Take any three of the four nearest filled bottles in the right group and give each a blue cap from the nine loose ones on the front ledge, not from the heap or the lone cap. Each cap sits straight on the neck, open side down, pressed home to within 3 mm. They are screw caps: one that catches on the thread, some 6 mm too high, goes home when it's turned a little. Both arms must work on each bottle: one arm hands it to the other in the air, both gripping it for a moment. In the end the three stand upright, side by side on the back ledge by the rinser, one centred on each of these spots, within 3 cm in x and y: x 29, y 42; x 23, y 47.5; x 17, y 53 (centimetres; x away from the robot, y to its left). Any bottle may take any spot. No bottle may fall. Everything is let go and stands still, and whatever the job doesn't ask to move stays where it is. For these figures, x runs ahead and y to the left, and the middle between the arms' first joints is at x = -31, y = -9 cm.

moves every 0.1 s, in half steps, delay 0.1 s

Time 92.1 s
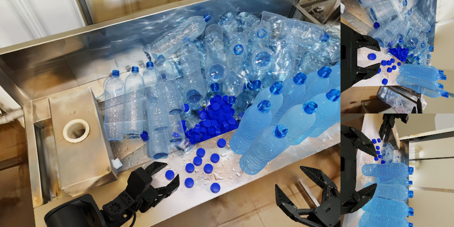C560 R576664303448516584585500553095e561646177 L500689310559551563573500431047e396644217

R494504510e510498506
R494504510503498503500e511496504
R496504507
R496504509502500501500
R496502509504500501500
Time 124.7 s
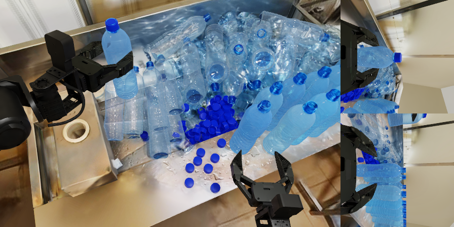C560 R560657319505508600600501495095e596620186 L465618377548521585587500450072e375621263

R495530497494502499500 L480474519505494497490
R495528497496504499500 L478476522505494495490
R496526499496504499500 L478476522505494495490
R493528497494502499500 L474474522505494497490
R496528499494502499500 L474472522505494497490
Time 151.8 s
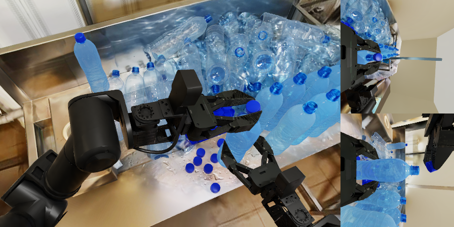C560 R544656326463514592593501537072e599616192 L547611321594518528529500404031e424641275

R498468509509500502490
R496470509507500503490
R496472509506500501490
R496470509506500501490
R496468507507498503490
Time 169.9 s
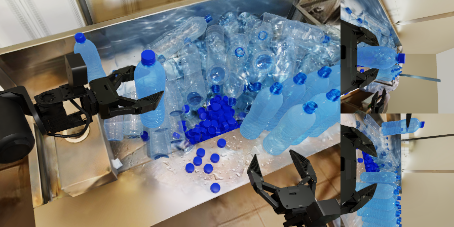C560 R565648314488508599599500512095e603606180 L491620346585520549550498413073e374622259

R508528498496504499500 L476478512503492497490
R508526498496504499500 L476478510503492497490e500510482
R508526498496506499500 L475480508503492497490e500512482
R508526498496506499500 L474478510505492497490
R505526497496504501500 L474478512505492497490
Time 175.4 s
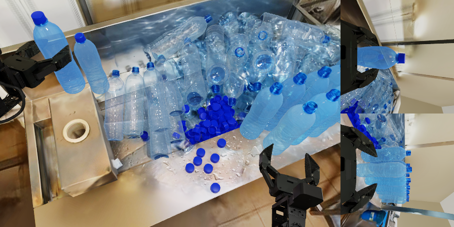C560 R588663323531508595595501469095e594622189 L418621384535520592594496465073e374628246

R499518494 L484470526506498501490e507502521
R499518494 L483472524508496498490
R499518494 L485480524506498499490
R499514496 L487484524
R499510496 L485484524506498499490
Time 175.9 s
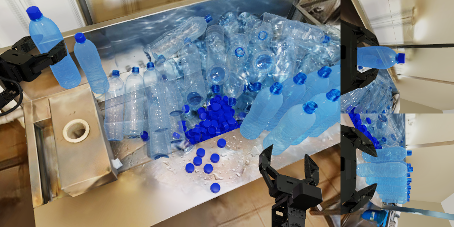C560 R588664322531509595595501469095e594622189 L413621390532520593595497468073e375628249

R500506498 L485482524508496498490
R500504498 L487484524506498499490
L487484524
L485480524506498501490
L489478521508498500490
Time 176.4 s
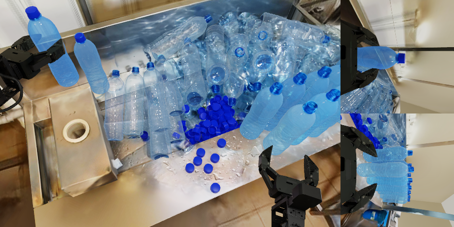C560 R588665322531510595595501469095e594622189 L409625395530520593595497470073e375628252

L495486514506500499490
L500496508
L500500508506500499490
L501502506506500499490
L501504506
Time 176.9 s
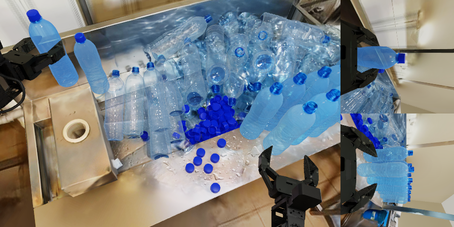C560 R588665322531510595595501469095e594622189 L407629397529520594596497471073e376628252

L501504506506500499490
L501508506
L503504505
L501504504
L501502504506502499490
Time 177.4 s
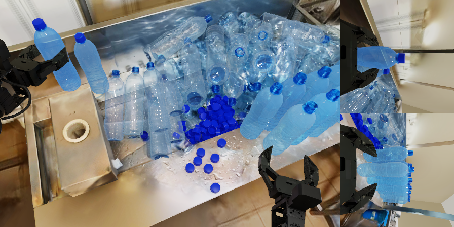C560 R588665322531510595595501469095e594622189 L407637397529519594596497471073e378630251

L503506503
L503508503
L503506503
L503506503
L503504503
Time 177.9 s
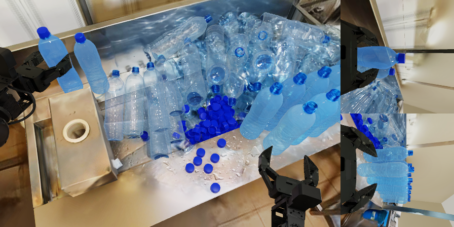C560 R588665322531510595595501469095e594622189 L406644397529519594596497471073e380632251

L503504505
L503490505e513510501
L503486505506500499490e513510501
L502486508508500498490
L502488508508500498490
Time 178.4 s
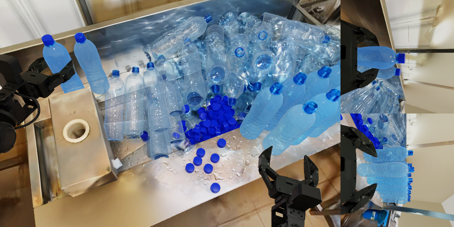C560 R588665322531510595595501469095e594622189 L407650397529520594596497471073e382635250

L505492505
L503488505
L502484508506500499490
L504484507
L504482507506500499490
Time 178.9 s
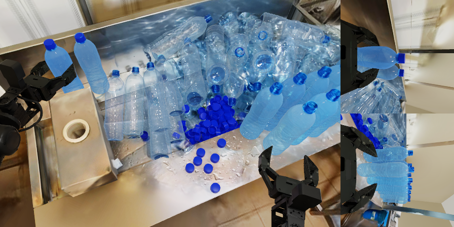C560 R588665322531510595595501469095e594622189 L406655397529520594596497471073e383636250

L502482508506500499490
L502480508508502498490
L504480507508502498490
L504482507
L504484507
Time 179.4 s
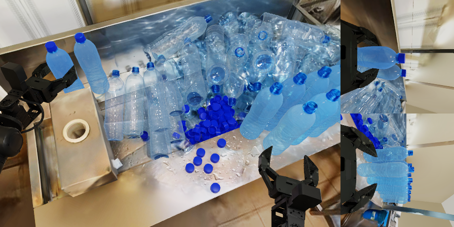C560 R588665322531510595595501469094e594622189 L406657397529519594596498471073e384636250

L503488505
L503492505
L503496503
L505498503
L505502503
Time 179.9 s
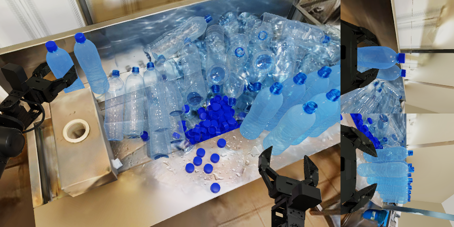C560 R588665322531510595595501469094e594622189 L406656398529517594596498471073e385637250

L504504501
L504504501500500498522
L504504499498500499522
L504504499498500499520
L504498501500500500511
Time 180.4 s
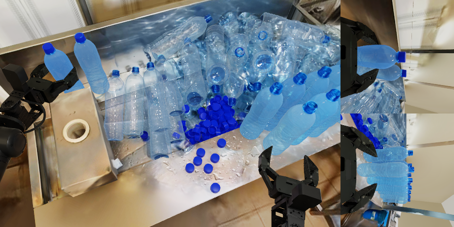C560 R588665322531510595595501469094e594622189 L407657398529517594596498471088e385637250

hold
L504498501
L502498501
L502496501
L502498500
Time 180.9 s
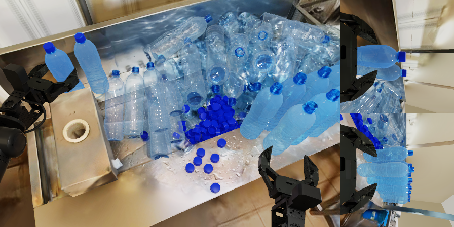C560 R588665322531510595595501469094e594623189 L407657398529517594596498471095e385637250

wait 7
R502500510 L495498489
R504500518 L493494477
R505498523 L489494472
R508494525 L489496472
R508494525 L489496472
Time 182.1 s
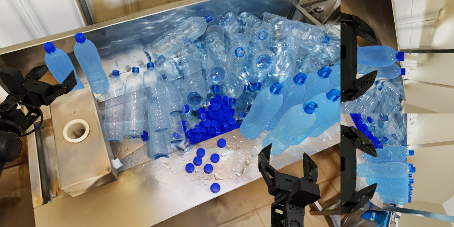C560 R589666325530511595595500469094e593623191 L406656394529517594596498471095e384637246

R508494525 L489494472
R508494525 L489494472
R507494523 L490496474
R507494523 L494498473
R508494525 L498498472
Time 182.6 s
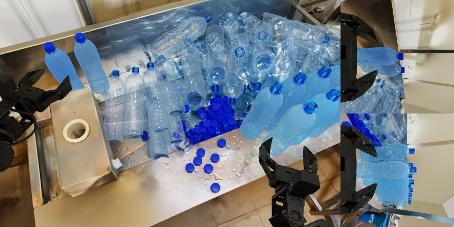C560 R590666330530511595595500469094e592624194 L404654387529517594596498471095e381636239

R508494525 L499496469498502500500
R508494527 L499496469
R508494525 L499496469e501502471
R510494524 L501498469
R510494526 L499496469
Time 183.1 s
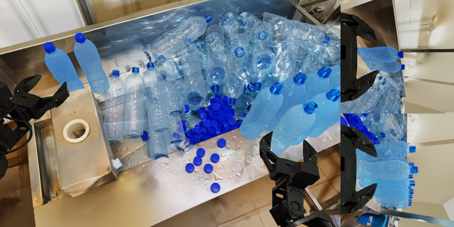C560 R592666335530511595595500469094e591625198 L404653380530517594595498470095e380636233

R507494521 L499496478500502500500
R503492514 L508500482
R504496509 L518500481498504500500
R504496509 L524504480
R504496509 L522502480498504500500
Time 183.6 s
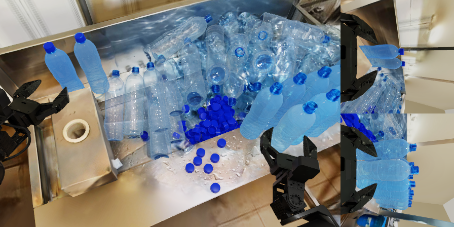C560 R593666338530511595595500469094e590626200 L406653374532518593595497468095e380635227

R502494510 L524504480498504500500
R504496507 L525504482498504500500
R504494507 L525506482496504501500
R504496507 L521504483
R501494506500502500460 L523504484499504502460
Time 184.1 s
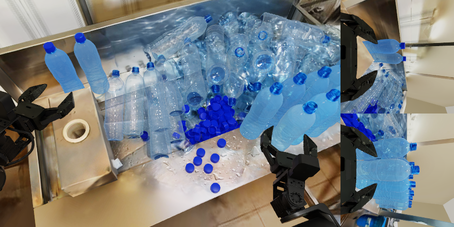C560 R593666340530510595595500469094e590626201 L412653370534520592594497465095e380635224

R501496504500502500460 L525506484499504502460
R501494504502500500460 L527506483498504500460
R501494504502500500460 L527504483498504500473
R500494502500500500460 L527506483498504500489
R500494502500500500460 L527506483498504500495e508506492
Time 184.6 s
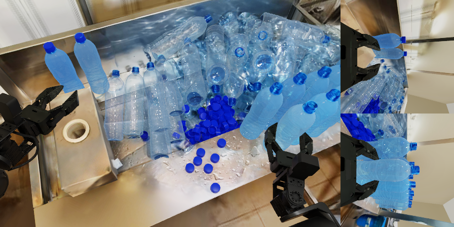C560 R593666340531511595595500469071e590626202 L418654366537522590593498462050e380634222

R500494502502500500460 L527508483496504501500
R503494503 L525504486
R502488501 L526502488499504502500
R500482502 L527504485
R500478500 L527504483498504500500
